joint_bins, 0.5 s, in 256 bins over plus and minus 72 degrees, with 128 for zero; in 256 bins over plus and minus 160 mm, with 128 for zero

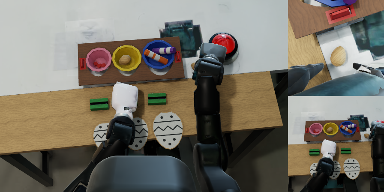R joints -52 1 -14 25 -101 15 58, 599 -191 51, 6 25 -97, 97 -23 0, 51, tips -31 96 173, -36 166 184, -33 98 111, -53 109 113, -68 107 107. L joints -30 1 -28 2 103 17 -45, 477 53 21, 0 18 -98, 99 -13 -2, 34, tips -26 126 119, -19 188 119, -5 129 78, 15 132 75, 29 136 74. Camera 20 3 1215, 37 0 -93, 0 -100 0

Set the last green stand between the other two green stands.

128 128 127 128 127 129 128 192 128 128 128 128 128 128 128 128 128 128 128 128 128 128 128 129 127 129 128 129 127 129 0 128 128 128 128 128 128 128 128 128 128 128 128 128 128 128
